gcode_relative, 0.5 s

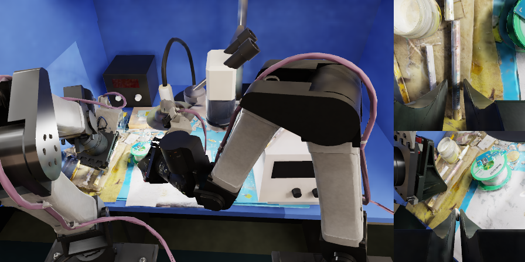R 211 182 76, 70 69 -20, 51 -67 -53, 5. L 244 306 26, 54 7 -84, -11 -98 -16, 20. Camera -246 -7 557, 77 9 -63, 8 -100 -4

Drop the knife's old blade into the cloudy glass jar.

T1 G91 G1 X2.3 Y6.4 Z0.1 A-1.9 B-0.6 C0.5 S0.0
T2 G91 G1 X-8.6 Y1.4 Z31.5 A0.6 B-8.5 C-1.5 S19.1
